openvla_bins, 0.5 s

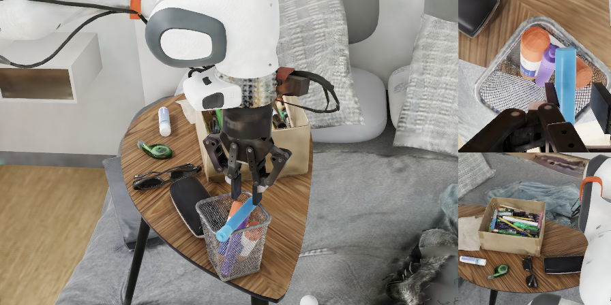R 27 63 1199, 1 86 52, 89 23 -39, 32. Camera 820, -1 -86 -52

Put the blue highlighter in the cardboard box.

128 129 128 128 128 128 93
